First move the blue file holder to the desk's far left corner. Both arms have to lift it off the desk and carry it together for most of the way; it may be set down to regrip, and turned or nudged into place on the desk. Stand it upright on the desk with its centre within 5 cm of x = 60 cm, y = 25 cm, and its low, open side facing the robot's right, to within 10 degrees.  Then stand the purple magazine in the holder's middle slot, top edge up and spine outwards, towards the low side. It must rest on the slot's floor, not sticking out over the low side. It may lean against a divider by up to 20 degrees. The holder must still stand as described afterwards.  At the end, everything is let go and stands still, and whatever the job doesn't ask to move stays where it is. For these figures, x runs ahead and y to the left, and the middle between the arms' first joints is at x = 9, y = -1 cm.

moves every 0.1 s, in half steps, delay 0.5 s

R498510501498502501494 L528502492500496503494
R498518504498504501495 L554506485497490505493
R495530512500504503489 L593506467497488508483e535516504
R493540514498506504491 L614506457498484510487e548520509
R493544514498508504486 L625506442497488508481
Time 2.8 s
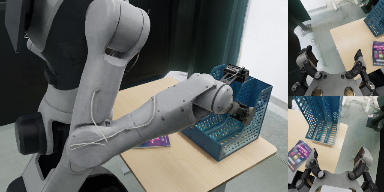C532 R574622425556560557572499431121e465607372 L473614597581557513516500401121e388600522

R492544515500508506490 L622506439497488508488
R492546515500506506486 L619506436497488508483
R495546515498506504491 L620504431497488505489
R495548515497508505487 L615506425497488505485e579510506
R496546517500506506491 L611508417497490508490e579506506
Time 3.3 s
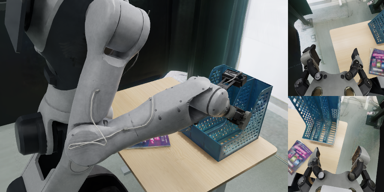C532 R573628426558562553569499427107e463607374 L491617592573564522530499405102e396604522

R497544518500506506487 L604510413497492508487
R500544516498506504491 L603508408497494505491
R500542518500506503488 L596512403497494505489
R502544517498506504492 L591512400497494505493
R503544519498506504489 L584512395498496504492
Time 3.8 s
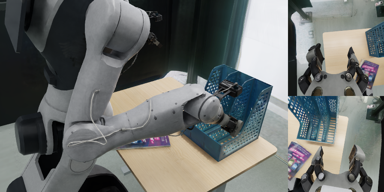C532 R572638428559565548564499423088e460608379 L517620578565570530543499410080e414608522

R506540519500506503493 L580512394498496504495
R506540519500504503491 L575514391498498504494
R507540518500504503494 L572512388497498503500
R511540519500504503493 L568514386
R513538521 L564514384501500502500
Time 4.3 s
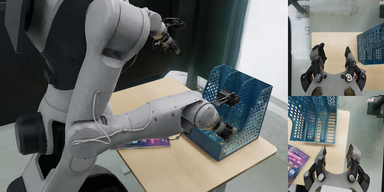C532 R573649432559568543559500419069e460609383 L540623556557575534551500414062e435608517

R514532519498502501500 L553514399
R513528515 L546510410
R513518515 L534508436e531482499
R512514511 L526506451e528484511
R508506506 L514502483
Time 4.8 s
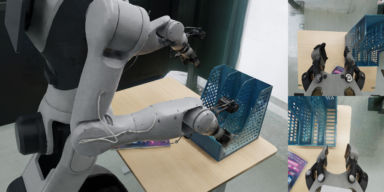C532 R575661436559570539555500417055e462611387 L560627526553577536555500417055e452604504

R503502503 L506500495
hold
hold
hold
hold
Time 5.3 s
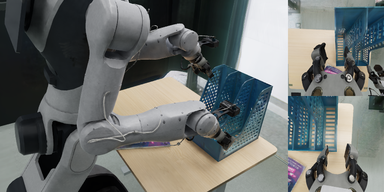C532 R578666439559571538554500416054e466612390 L569630509553577536555501417055e460599499

R513520509 L508516509
R527538522 L516536515500498500500
R536552530500498500500 L521550524
R542554533 L525554523e519488518
R534542524 L520540520e518488521
R524528519 L514526519
R509516508500498503460 L509510508500498500460
R498510501500498503460 L503504503498500501460
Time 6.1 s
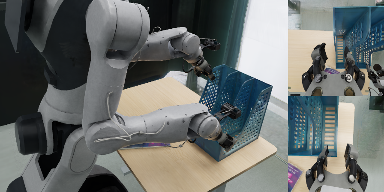C532 R581672442560571538555499416054e470613391 L572634511553576536555501417055e461598500

R497506497498500501460 L502498499500500500460
R497504497498500501478 L500500500500500500478
R496504498498500501493 L498500501500500500493
R496504498
R496504498
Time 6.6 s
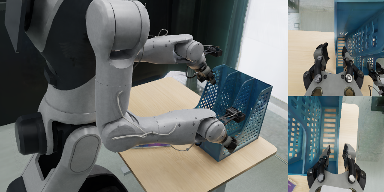C532 R588679447559570540556500417031e479615395 L576642514553577536556501417033e465596502

R496504498
R496504498
R496504498
R496504498
R497504500
R497502500
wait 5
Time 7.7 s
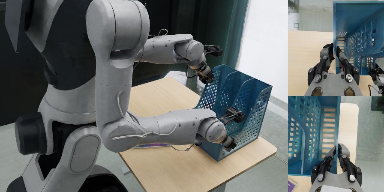C532 R588679446559570539556500417004e479615395 L576641514553577536556500417004e464596502

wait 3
R499488498 L500486500
R497474500 L500472500
R499456517502498499496 L495452515502496499497
R504440536503496497496 L491434532502494496497
R501442571505488496496 L473436563503490495497e481512543
R495452595505484496496 L457448585503484495497e470520545
R487470607503482497496 L445466595503480495497
R486478610503482497496 L441476596503480495497
R481488612503480497496 L436484595503480495497
R479490611503480497496 L435486593502480496497e455524491
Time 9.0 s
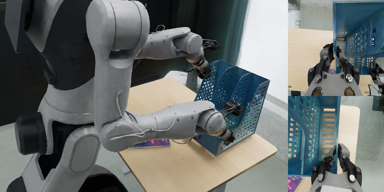C532 R586673449557572539558499418004e477615395 L573636516550579536558501418004e464597504

R475490612503480497496 L432486593503480497497e458522476
R475490612502480499496 L428488591502478496497
R472490611502480499496 L426488588502478496497
R469490611504480499496 L426488588503480497497e466514485
R466490611504480499496 L424488587503480497497e471512472
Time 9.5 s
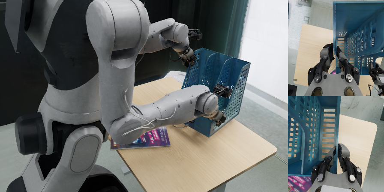C532 R580668476549571549571500430004e482615404 L556631540544578545571501430004e453603514

R465490612503480497496 L422490584502478496497
R462492612503480497496 L419490583503478497497
R459494612502480499496 L417494582503480497497
R457504609502480499496 L416504578503480497497e476506478
R455510607503482497496 L417510575503480497497e481506469
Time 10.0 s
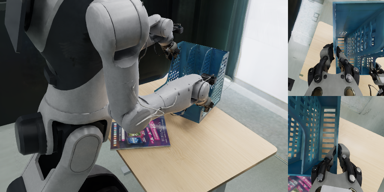C532 R572668502540572558582500443004e488613415 L536631561535578552582501443004e442607511

R459516593502484499496e542470548 L426516564503480497497
R464514584502484499496e543466547 L433516558503484497497
R474512568503486497496 L449514544503488497497
R476510558502490499496 L456510538502490499497e494502487
R489516536502494499496 L477516522502494499497e503500482
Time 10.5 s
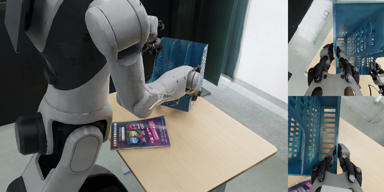C532 R560670529529571564591500458004e494609428 L515633581526578557591501458004e434609509

R500520516 L494522511
R505516503 L504518502
R505508503 L504508502
R504506502 L503506500
R504504499 L502504499
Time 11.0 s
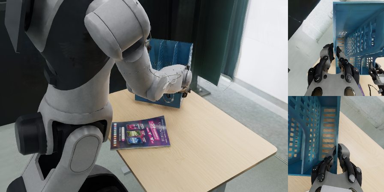C532 R551676545522571567595501468004e501602438 L501638591519578560595501468004e429610507

R503502497 L502504499
R502504496 L503504497
R502504496 L503504497
R502504496 L502504499
R502502496 L502504499
